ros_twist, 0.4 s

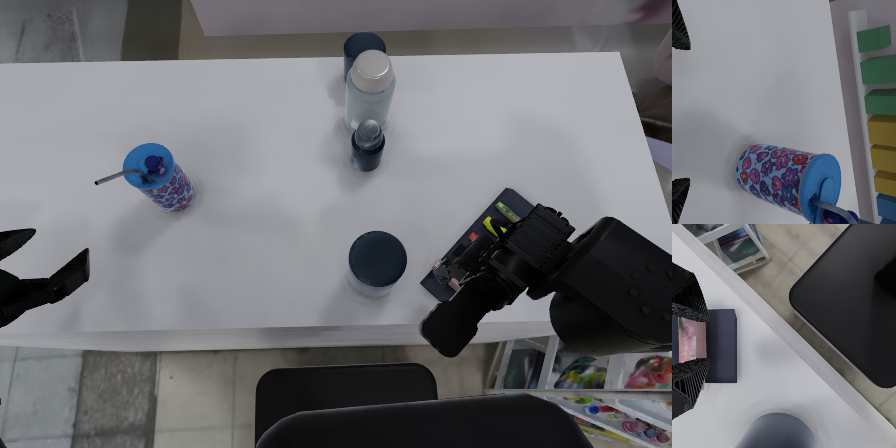R 264 -164 61, 0 0 -100, 72 69 0, 32. L 369 443 85, 75 -31 -58, -36 -93 3, 95. Camera 163 30 716, 32 -1 -95, -3 -100 0

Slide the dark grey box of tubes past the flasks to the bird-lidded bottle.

right_twist: {linear: {x: -0.001, y: 0.002, z: -0.032}, angular: {x: 0.00, y: 0.00, z: 0.00}}
right_gripper: {position: 0.032}
left_twist: {linear: {x: 0.000, y: 0.000, z: 0.000}, angular: {x: 0.00, y: 0.00, z: 0.00}}
left_gripper: {position: 0.095}
